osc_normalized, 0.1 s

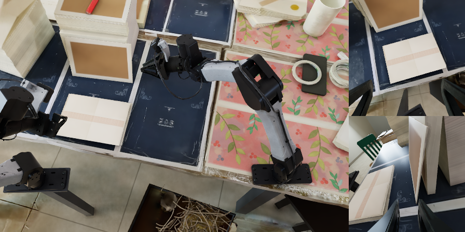R 382 48 101, 8 96 -28, 91 -19 -38, 27. L 142 316 226, 57 -28 -77, -45 -89 0, 95. Camera -256 -29 1026, 43 -2 -90, -3 -100 1

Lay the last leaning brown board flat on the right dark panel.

[0.027, 0.036, -0.013, 0.000, -0.001, -0.009, 0.47, 0.000, 0.000, 0.000, 0.000, 0.000, 0.000, -0.96]
